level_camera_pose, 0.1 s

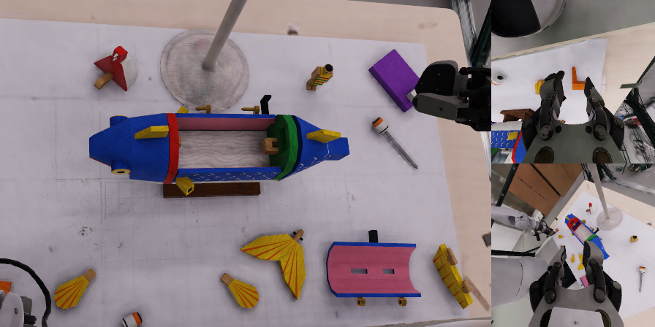R 344 512 249, -86 48 19, 45 52 73, 32. L -102 817 17, 1 100 5, -100 1 10, 35. Camera 852, 26 92 28, 96 -27 0
R586628312414548519545552573032 L475704254501600505400501510035

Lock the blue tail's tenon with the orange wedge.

L475707254501600505401501510036
